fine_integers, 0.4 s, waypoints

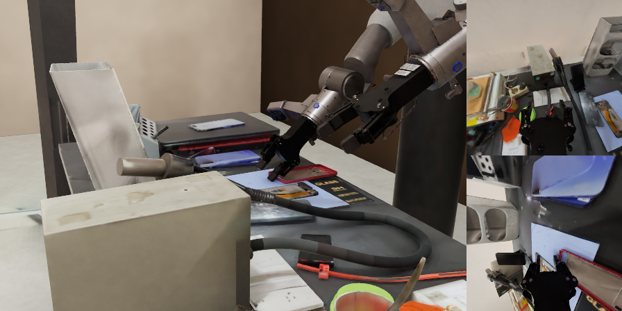R 294 -142 34, 74 11 -66, -66 -9 -75, 34. L 365 236 213, 81 -10 -57, -14 -99 -2, 70. Camera 709 778 384, -33 -90 -30, -94 34 0
29411,-14223,3434,-18219,15756,-7032,3353,36477,23624,21343,27397,-2021,14269,7020

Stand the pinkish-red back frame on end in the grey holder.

25476,-14786,3493,-18257,15812,-6990,3356,36477,23624,21343,27397,-2021,14269,7020
